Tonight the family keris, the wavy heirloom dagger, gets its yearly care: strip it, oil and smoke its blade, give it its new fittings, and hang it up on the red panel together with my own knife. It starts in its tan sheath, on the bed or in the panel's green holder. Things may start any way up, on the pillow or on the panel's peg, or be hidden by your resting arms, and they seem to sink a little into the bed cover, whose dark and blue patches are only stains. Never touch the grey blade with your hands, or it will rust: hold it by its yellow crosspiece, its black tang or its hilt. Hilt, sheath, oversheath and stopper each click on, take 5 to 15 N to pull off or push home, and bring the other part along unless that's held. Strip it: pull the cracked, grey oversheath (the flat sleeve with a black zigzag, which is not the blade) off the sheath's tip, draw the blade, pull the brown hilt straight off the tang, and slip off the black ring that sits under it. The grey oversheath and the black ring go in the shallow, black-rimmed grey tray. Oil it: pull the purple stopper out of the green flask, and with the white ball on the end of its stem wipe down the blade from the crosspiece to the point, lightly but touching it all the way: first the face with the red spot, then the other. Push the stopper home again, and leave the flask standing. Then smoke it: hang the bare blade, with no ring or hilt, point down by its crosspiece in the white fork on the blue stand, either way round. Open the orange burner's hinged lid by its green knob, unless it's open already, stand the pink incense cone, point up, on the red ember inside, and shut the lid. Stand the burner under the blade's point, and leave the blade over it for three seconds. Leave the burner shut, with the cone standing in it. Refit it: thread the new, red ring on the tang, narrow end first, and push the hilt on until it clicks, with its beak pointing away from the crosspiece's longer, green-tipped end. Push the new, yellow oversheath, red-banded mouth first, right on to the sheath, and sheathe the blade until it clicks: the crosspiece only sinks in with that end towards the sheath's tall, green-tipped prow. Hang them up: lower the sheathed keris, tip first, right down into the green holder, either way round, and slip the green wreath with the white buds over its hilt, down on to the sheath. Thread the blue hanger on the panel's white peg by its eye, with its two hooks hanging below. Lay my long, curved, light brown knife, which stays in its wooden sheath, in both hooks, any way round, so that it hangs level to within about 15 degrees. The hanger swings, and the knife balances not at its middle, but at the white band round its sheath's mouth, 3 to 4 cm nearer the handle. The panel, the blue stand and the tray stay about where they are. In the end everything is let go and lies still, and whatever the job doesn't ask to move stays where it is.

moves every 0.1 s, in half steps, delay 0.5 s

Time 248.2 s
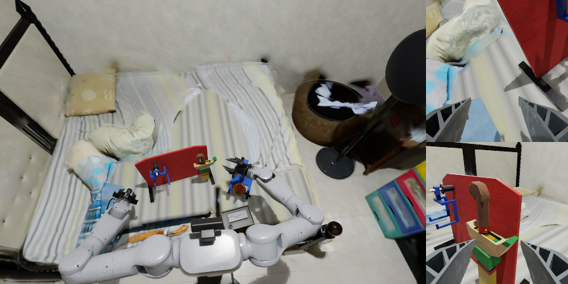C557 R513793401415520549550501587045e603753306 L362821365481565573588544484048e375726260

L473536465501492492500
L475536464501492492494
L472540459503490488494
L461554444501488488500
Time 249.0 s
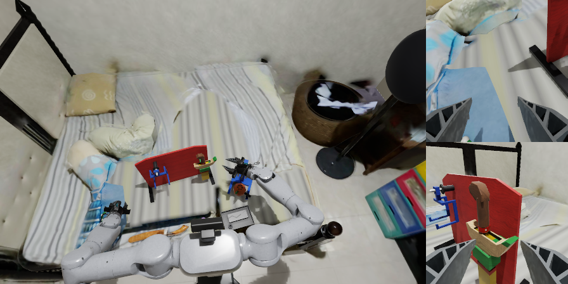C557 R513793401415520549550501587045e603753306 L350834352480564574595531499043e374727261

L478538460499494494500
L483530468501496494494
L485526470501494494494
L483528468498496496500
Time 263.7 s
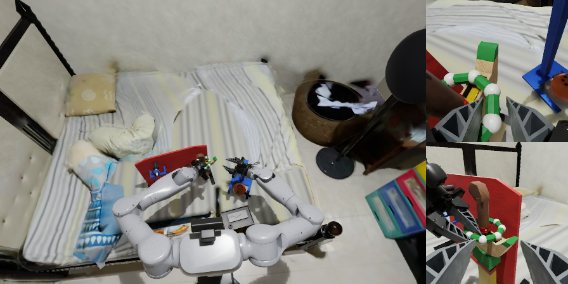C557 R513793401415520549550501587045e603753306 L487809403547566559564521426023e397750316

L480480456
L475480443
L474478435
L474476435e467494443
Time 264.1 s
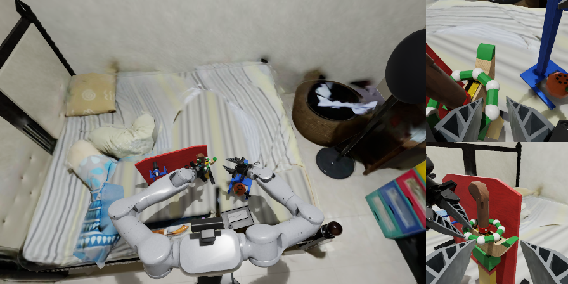C557 R513793401415520549550501587045e603753306 L484804396547566559564521426023e393748312

L476476434e467494441
L476476434
L476476434
L476476436
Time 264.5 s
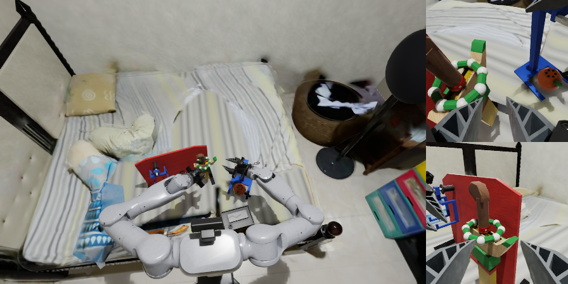C557 R513793401415520549550501587045e603753306 L480800385547566559564521426023e386746304

L476476436
L467506449497502506500
L457536462493506511500
L453554468491506513500
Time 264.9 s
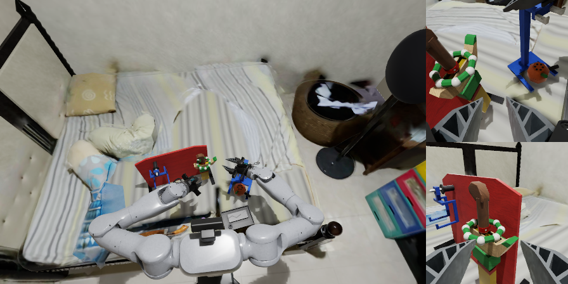C557 R513793401415520549550501587045e603753306 L476795371547566559564521426023e380743293

L466538481493502509500
L468538479493502509500
L460546474495506512500
L453556468493506513500
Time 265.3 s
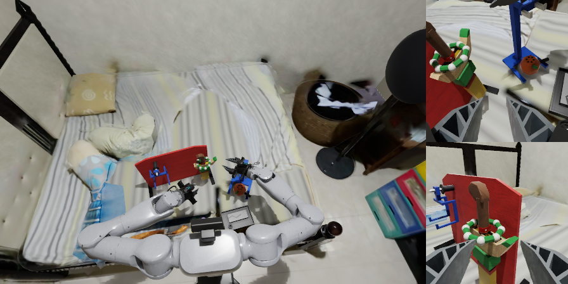C557 R513793401415520549550501587045e603753306 L471796361546569556561522424023e376738283

L466538477493502509500
L468536477493502509500
L460546472493506513500
L453556468489506515500
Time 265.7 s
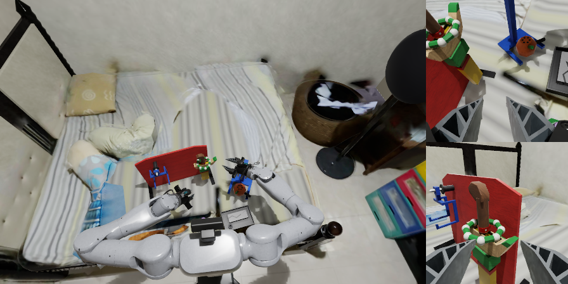C557 R513793401415520549550501587045e603753306 L464804356543574552556523421023e375736279

L468538479493504509500
L466538479493504509500
L461546470493506513500
L453554468491506515500
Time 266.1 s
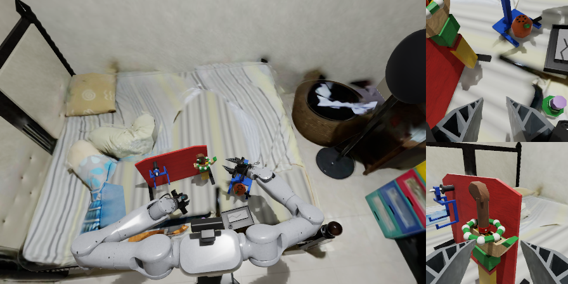C557 R513793401415520549550501587045e603753306 L457813350538580547551524418023e375735275

L468536475493504509500
L466536479493502509500
L460546472493504511500
L453556466491506515500
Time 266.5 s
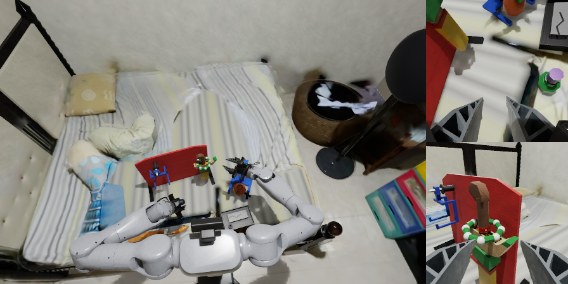C557 R513793401415520549550501587045e603753306 L450821346533585542545524414023e374734273

L468538475493504509500
L470536477493504509500
L462546472493506511500
L457554466491506513500
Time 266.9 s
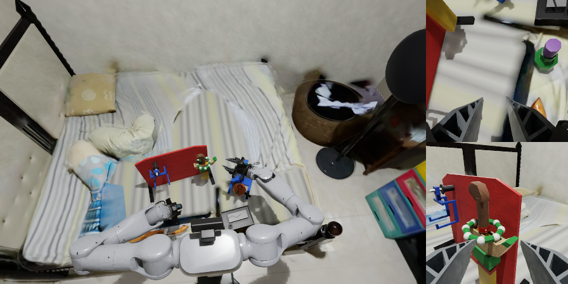C557 R513793401415520549550501587045e603753306 L443830341528589537540524412023e374734272

L472538475493504509500
L474536476493506509500
L465546471493508513500
L459554466491508515500
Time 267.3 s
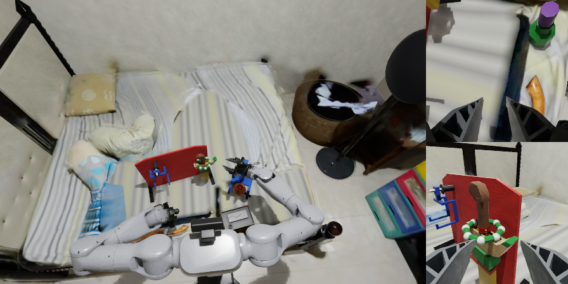C557 R513793401415520549550501587045e603753306 L434840334520593531534523409023e374734272

L474538476493504509500e502518498
L474536478493504509519e502518496
L464546473493506511519
L461552466493506511511
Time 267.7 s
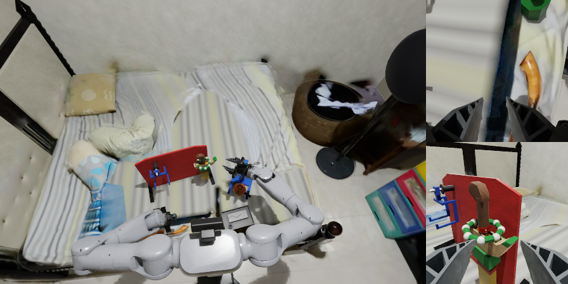C557 R513793401415520549550501587045e603753306 L428847330515595527529522407023e375736272

L474536476493504507500
L480530480495504506524
L479528486495504508524
L480528482495502508514
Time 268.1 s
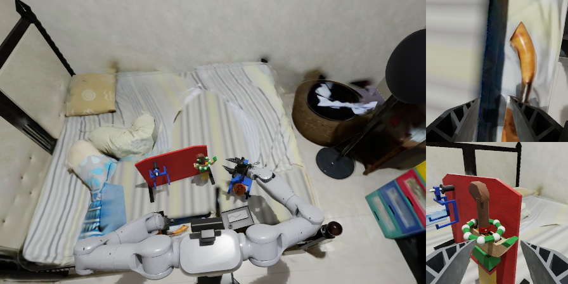C557 R513793401415520549550501587045e603753306 L420856324507598521522519404041e375739272

L485522487497502506500
L487518489498502504500
L491516491498502504500
L493512493
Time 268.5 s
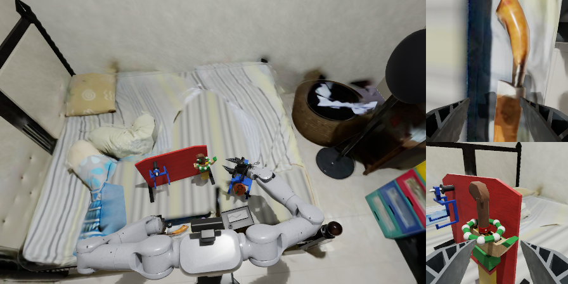C557 R513793401415520549550501587045e603753306 L415862320502598517519517403064e375741273

L495510493498502502500
L494510495
L496510496498502502500
L494510495
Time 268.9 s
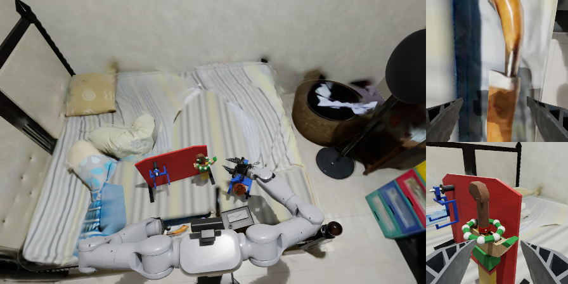C557 R513793401415520549550501587045e603753306 L413865318499599516517516403065e376742274

L496508496
L500504498
hold
hold
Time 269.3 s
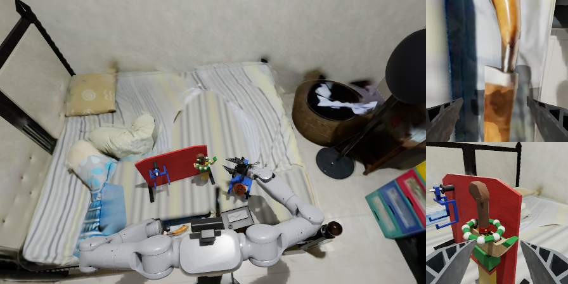C557 R513793401415520549550501587045e603753306 L411867317498599515516515402065e376743274

hold
L500502500
L498502496
L498528500
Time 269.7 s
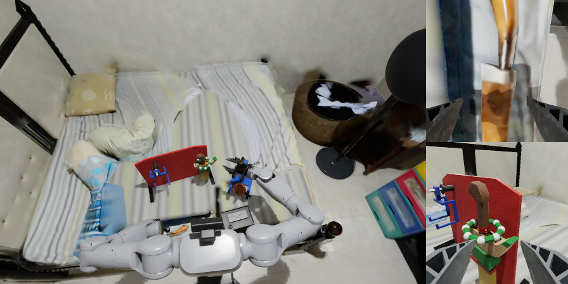C557 R513793401415520549550501587045e603753306 L411868316498599515516515402065e376744275

L498552504
L499556506
L500548504
L500534502
L500524500
L502512500498500500460
L502504500498500500460
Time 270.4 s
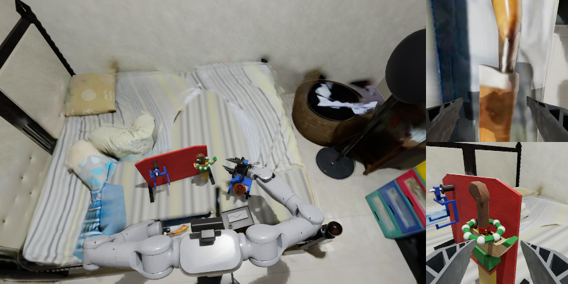C557 R513793401415520549550501587045e603753306 L410876317498599515516515402065e378748277

L500500500500500500460
L500500502500500502460
L500500502500500502460
L500500502500500500460
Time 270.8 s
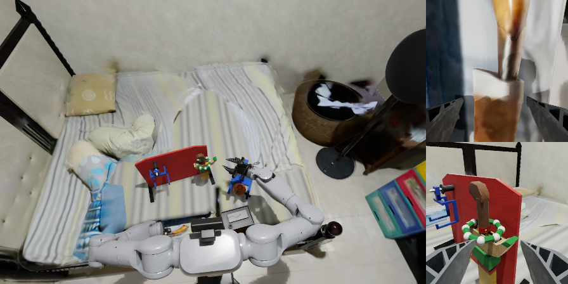C557 R513793401415520549550501587045e603753306 L410881318498599515516515402053e379752279

L500482502
L500464502
L496432526506498499490
L495412550512498499490
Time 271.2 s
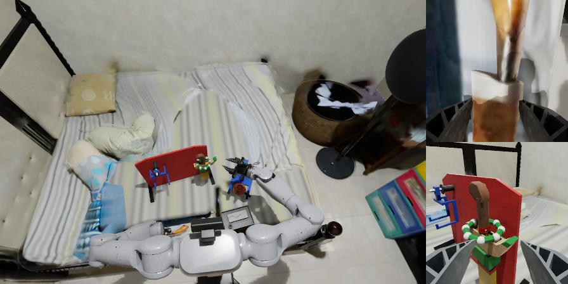C557 R513793401415520549550501587045e603753306 L410881318497599514516514402044e379752279

L496414586526494496490
L498426604535492493490
L498430608537490493490
L500428610537490495490
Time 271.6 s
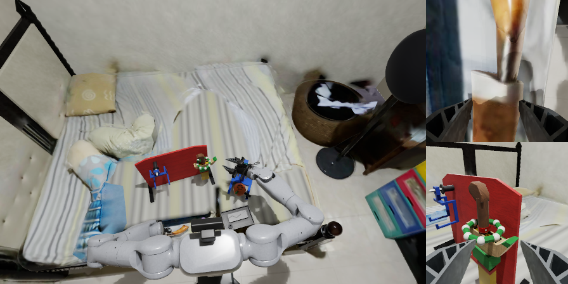C557 R513793401415520549550501587045e603753306 L411875317498599514516514402044e378749277

L502422607536490499490
L505416603538490503490e499500492
L508410593537490507490e501504492
L511408579537488511490
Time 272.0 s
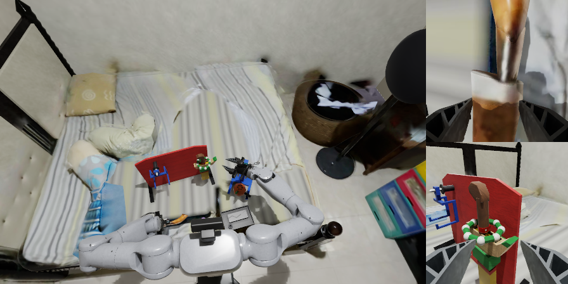C557 R513793401415520549550501587045e603753306 L411860335501594534521533408044e376742274

L517410560535490515490
L522408548535492517490
L524414528530492523490
L522420518528492527490
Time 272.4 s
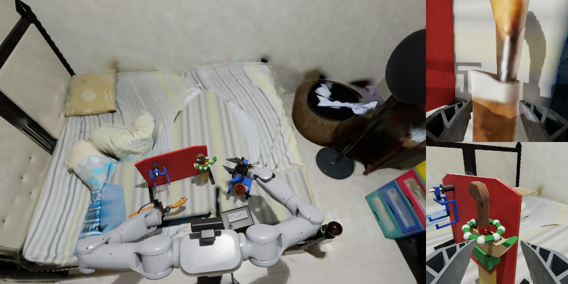C557 R513793401415520549550501587045e603753306 L412842357493580559527558423044e376742274

L518448522519498516490
L506472527507498509490
L499476532505498507490
L499474534507498509490e507468559
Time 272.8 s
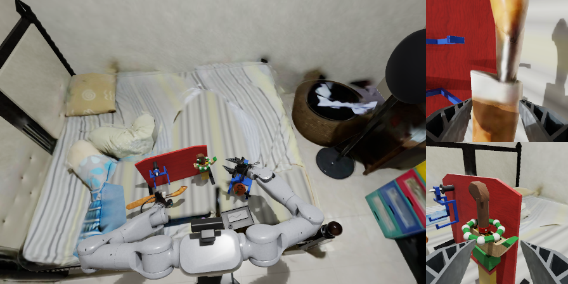C557 R513793401415520549550501587045e603753306 L413826364478565573522576439044e376743275

L499476530507500507490e504480539
L500478526506502505490
L496486518
L498486518504500502490
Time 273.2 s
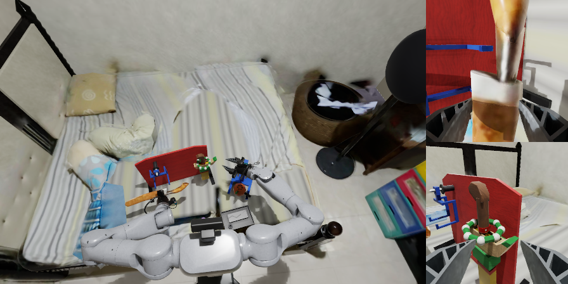C557 R513793401415520549550501587045e603753306 L415821367473559576518581444043e377741282

L498488518
L499488516506500503490
L499490510
L501494506
